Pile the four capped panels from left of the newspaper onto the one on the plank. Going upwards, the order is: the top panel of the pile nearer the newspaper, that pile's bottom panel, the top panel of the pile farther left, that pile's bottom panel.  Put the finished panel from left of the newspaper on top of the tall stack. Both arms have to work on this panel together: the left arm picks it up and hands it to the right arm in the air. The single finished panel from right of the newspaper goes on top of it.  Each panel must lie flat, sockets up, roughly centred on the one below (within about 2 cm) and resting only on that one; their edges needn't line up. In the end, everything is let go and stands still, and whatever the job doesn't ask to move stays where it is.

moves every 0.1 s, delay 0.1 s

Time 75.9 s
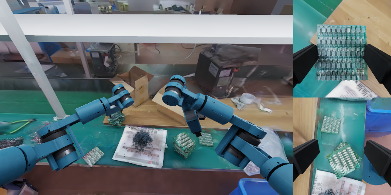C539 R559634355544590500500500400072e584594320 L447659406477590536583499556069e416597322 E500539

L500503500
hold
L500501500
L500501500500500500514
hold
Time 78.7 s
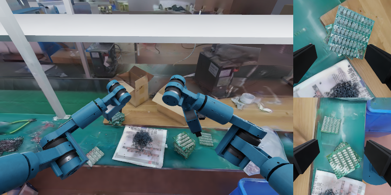C539 R559634355544590500500500400072e584594320 L449654394486595529557484581074e417606316 E500539

L481514456494460483500e508536469
L473517452493456484500e509536466
L467520446491454486500e509534463
L463522442489455488500e509530463
L463522441489457491500e509526464
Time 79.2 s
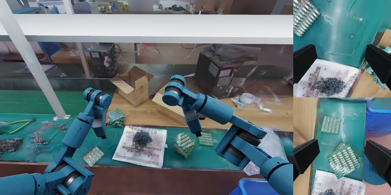C539 R559634355544590500500500400072e584594320 L435662369499600510475490596074e421624300 E500539

L467521442489461493500e508522467
L473518448490468495500e507517472
L480513460492476497500e506511479
L489507476495486499500e504506488
L497503491498495500500e501502496
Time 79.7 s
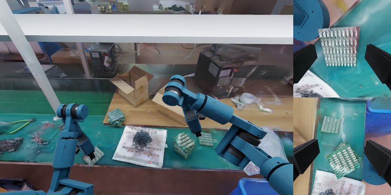C539 R559634355544590500500500400072e584594320 L420671344508600494425509565074e424633285 E500539

hold
hold
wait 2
L501504500500499499500
L502508501500498499500
L500511501
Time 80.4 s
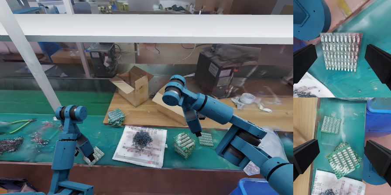C539 R559634355544590500500500400072e584594320 L420672342508599494423510563074e424634284 E500539

L499512500e487506496
L499509499e486506497
L498507499
L500504500
L500503500
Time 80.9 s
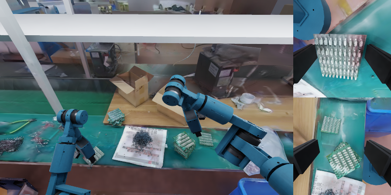C539 R559634355544590500500500400072e584594320 L420677342509599494422511562074e421637282 E500539

L502500499
L504498498
L504499498e497502498
L504500498500500501500e497503497
L503501498501500502500
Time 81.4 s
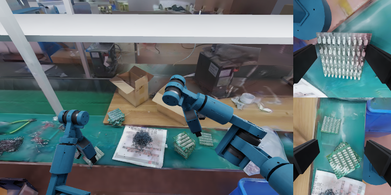C539 R559634355544590500500500400072e584594320 L421677342509599494422511562074e421637281 E500539

L503501498502500502500
L502502498502500503500
L501503499503500504500
L501503499503500504500
L501503499503500504500
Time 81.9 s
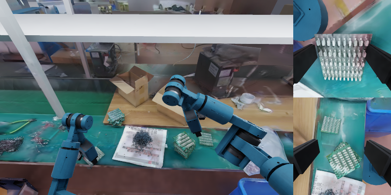C539 R559634355544590500500500400072e584594320 L422678341503600498422503562074e422639278 E500539

hold
hold
L500499500500500500471
L500499500500500500471
L500500500500500500477
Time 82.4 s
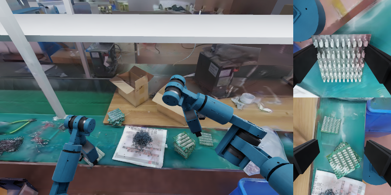C539 R559634355544590500500500400072e584594320 L422679341500600500422500562070e422640276 E500539

L500500500500500500477
L500500500500500500477
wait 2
L500497500
L500495500
L500494501
L500493501
L500490500
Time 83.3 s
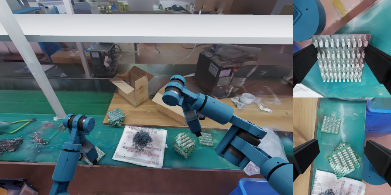C539 R559634355544590500500500400072e584594320 L422677341500600500421500562070e422639277 E500539

L500487500
L501489501
L501494501
hold
hold
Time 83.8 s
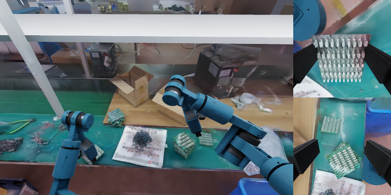C539 R559634355544590500500500400072e584594320 L422673341500600500421500562070e423638280 E500539

hold
L507498505501504499490e500498503
L525490518503513498490e501493512
L549480531505524496490e502485525
L568470537506533495490e503477535
L580464534507539496490e505470541
